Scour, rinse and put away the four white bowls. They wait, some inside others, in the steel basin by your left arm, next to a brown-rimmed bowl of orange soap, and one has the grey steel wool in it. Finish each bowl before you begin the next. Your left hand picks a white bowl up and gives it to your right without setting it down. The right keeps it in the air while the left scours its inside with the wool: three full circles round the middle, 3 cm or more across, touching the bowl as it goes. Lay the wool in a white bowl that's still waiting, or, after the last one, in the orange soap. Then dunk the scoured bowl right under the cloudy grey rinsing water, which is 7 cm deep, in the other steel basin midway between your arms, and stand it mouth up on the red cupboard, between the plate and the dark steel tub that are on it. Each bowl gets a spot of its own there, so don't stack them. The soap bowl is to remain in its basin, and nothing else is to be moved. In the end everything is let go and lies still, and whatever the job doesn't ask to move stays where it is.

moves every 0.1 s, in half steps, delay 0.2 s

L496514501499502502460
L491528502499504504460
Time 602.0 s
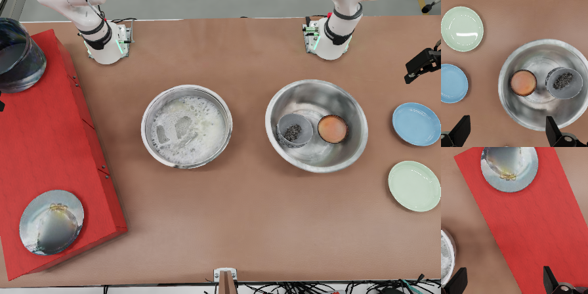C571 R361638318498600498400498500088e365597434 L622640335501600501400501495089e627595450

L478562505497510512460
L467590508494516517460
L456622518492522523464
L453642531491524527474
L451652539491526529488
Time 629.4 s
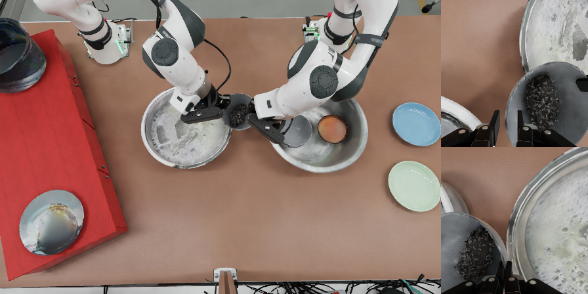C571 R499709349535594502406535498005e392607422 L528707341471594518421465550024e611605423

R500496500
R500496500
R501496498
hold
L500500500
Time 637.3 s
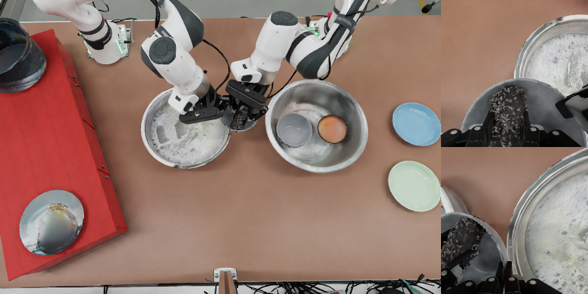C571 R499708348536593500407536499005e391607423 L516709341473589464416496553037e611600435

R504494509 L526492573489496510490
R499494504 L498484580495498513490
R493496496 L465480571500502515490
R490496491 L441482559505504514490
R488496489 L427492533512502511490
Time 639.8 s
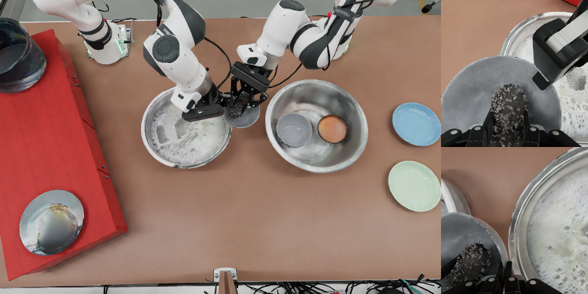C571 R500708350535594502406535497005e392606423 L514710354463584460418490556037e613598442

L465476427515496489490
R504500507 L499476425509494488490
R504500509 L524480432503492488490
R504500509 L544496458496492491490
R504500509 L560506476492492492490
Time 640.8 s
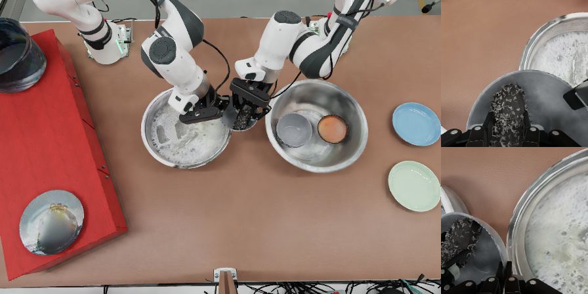C571 R499708348536593500407536498005e392606423 L519710343472587460415497553037e612599437

L472482577498502514490
R494498492 L446486558505504514490
R492498490 L427492541512504511490
R493498488 L423498509515502506490
R495496488 L420504483518502503490
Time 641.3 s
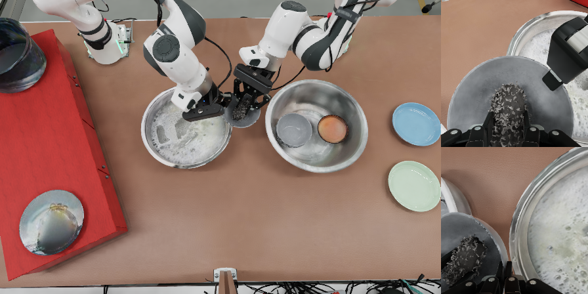C571 R500708350536593501407536497005e392606423 L517710353465584459417492555037e614598442

R496496491 L435496454517500496490
R501496496 L449484433517498492490
R505498503 L482478425511496488490
R507500506 L509478424507494487490
R507502506 L535488445501492490490
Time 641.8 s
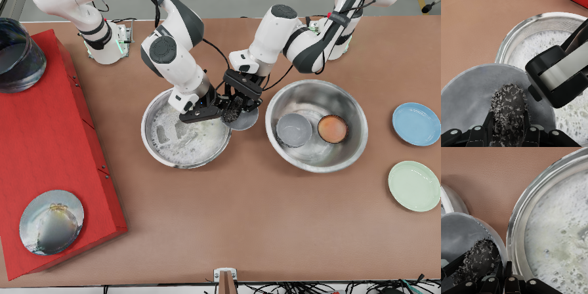C571 R498708348535594500406535498005e391606423 L510709349466588465417490555037e611599438

R507502506 L553498462494492490490
R508502508 L560510491489492493490
R510502509 L569514514486492496490
R512502511 L561508536487492503490
R512502511 L549500550488492507490
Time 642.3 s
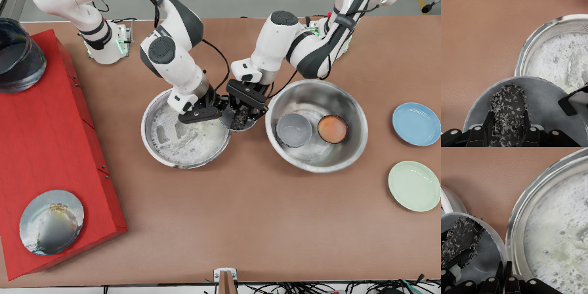C571 R498708348535594500406535499005e391606423 L516709341473589463416496554037e611600436

R508502508 L535494555492494508490
R503504503 L518488550494494507490
R497504495 L506488541497496505490
R493504488 L497486534498496506490
R493504486 L492488531
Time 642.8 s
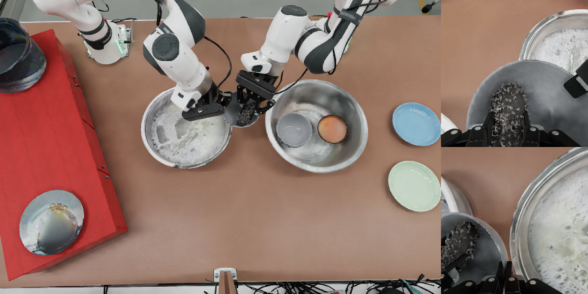C571 R500708351536593501407536497005e392606424 L521711348469585458416496553037e614598441

R493502486 L492490529501498504490
R493502488 L492490531
R497500489 L492492531501498504490
R498500491 L494492531
R500498494 L498494531
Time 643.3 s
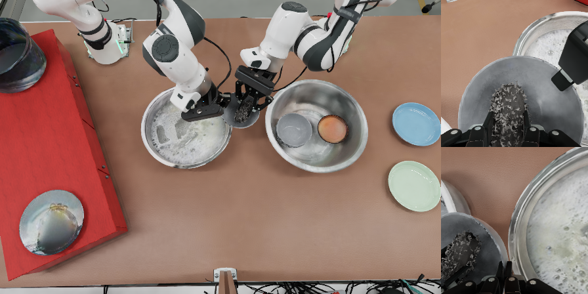C571 R500708350535594501406535497005e392606423 L519710351467584458416495555037e614598442

R500498494 L501494527
R500498494 L504494526
R502498494 L504494526501494502490
R502498494 L504496526501494502490
R502498494 L507496522
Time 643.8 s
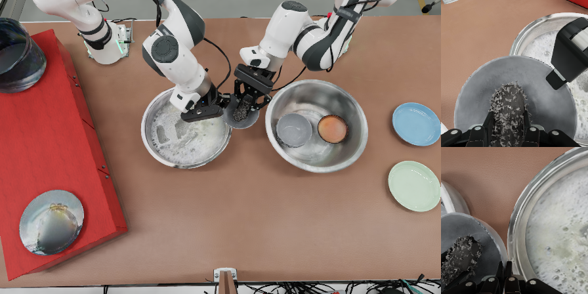C571 R499708350535594501406535498005e392606423 L518710351465584458417494555037e614597442

R502498494 L507498520
R502498494 L508500519
R502498494 L508500519
R502498494 L506494516
R502498494 L505488512
R502498494 L509468506
R501498496 L510450503
L530432497501500496490
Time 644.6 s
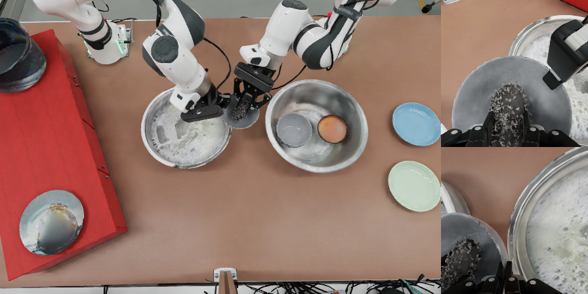C571 R499708349535594501406535498005e392606423 L517708352465583457416492554037e615597444

R501502502 L549420494502504494490
R502504507 L585426489500508492490
R505506512 L611432486500514494490
R509504515 L634464485500518494490
R509504515 L642492485500522494490
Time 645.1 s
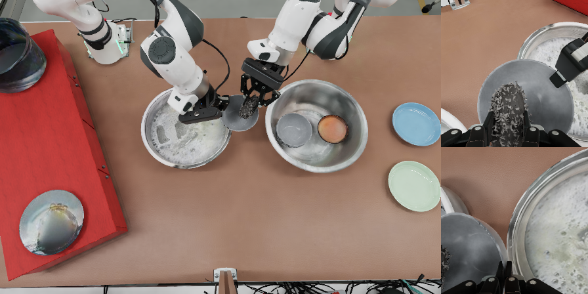C571 R498708347536593500407536499005e391606423 L525699349466584459417494556036e619595451

R507502512 L638532493502526494490
R504502509 L627558496502526494490
R501500504 L610582500502526494490
L595592500501526496490
L573594496499520498490
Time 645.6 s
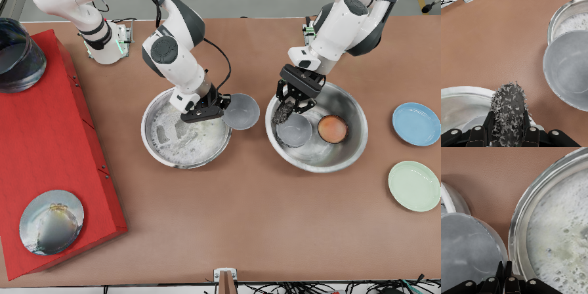C571 R500708349536593501407536498005e392607423 L554703345465586464425498567036e628594456

L558598490497516497490
L535590486497510497490
L517582482497506495490
L502562478497504495490
L491544471495502497490
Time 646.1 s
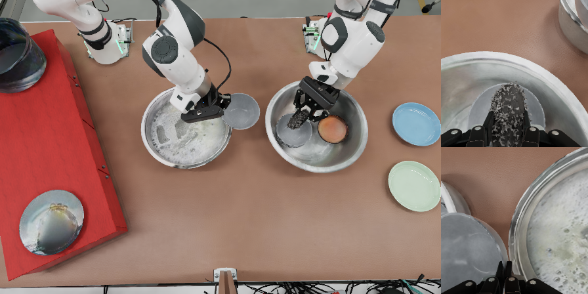C571 R500708349536593501407536497005e392607423 L570721347462587469433497574036e629595450

L486526465494500498490
L486516465494500498490
L488506468
L487500470
L487496472
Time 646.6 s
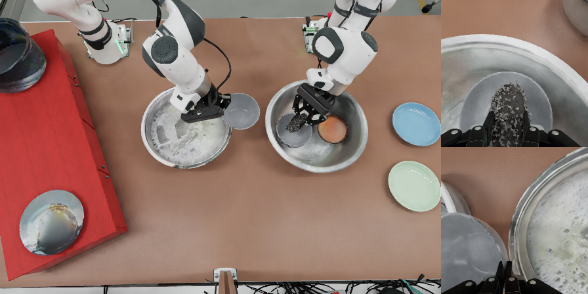C571 R500708349536593501407536497005e392607423 L571730348463588470434498575036e622596445

L489494472
L488494474
L488494474
L490496477
L492500483
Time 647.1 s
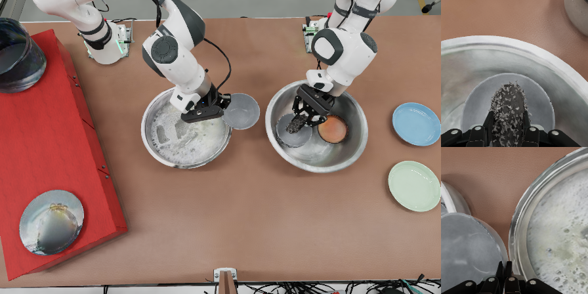C571 R500708349536593501407536497005e392607423 L570730347463587469434498575036e621596444

L496502491
L501502498
hold
hold
L501498502
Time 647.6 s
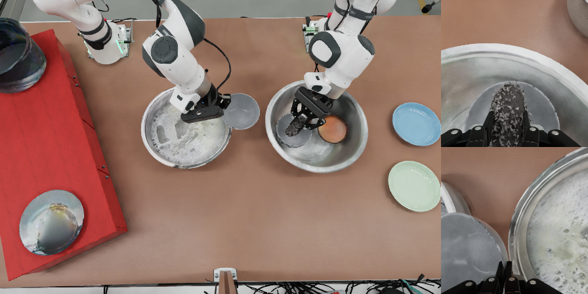C571 R500708349536593501407536497005e392607423 L569730344463587468434500575036e618597442

L501498504
L499496504
L499496504
L499496504
L499496504
L499496504
L499496504
L499496504
L499496504
L499496504
L499496504
L499496504
L499498504
L501500504
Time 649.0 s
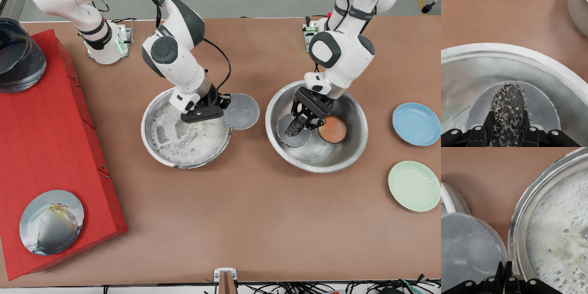C571 R499708349536593501407536498005e392607423 L569730344463587468434500575036e618597442

L501500504
L501502504
hold
hold
hold
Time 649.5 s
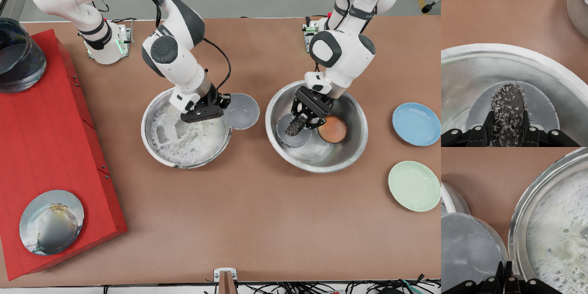C571 R499708349536593501407536497005e392606423 L569730344463587468434500575036e619597443

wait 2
L500504500
L498508499
L498520501
L498532501
L498548499
L499564496
L499572489
L497574481
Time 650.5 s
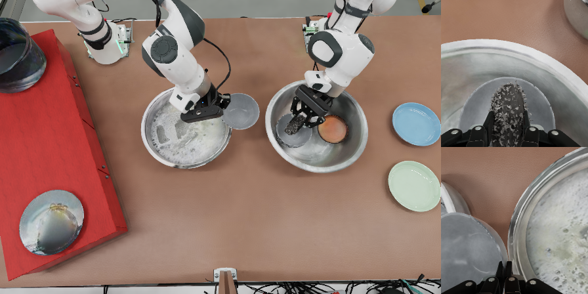C571 R499708349536593501407536497005e392606423 L569732347462586467434499575036e618597442

L496568474
L497564472
L497554472
L497544472
R485504502 L496534474
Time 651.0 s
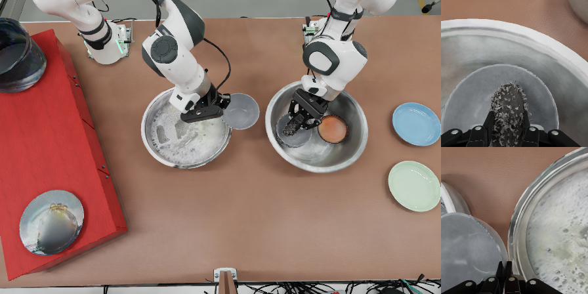C571 R499708349536593501407536497005e392606423 L569741348462587468434499575036e611599438

R470508503 L496528474
R436516506 L498524477499500498518
R407520509 L497522479499500498518
R370526514 L499520479499500498518
R347528518 L499522479499500498512
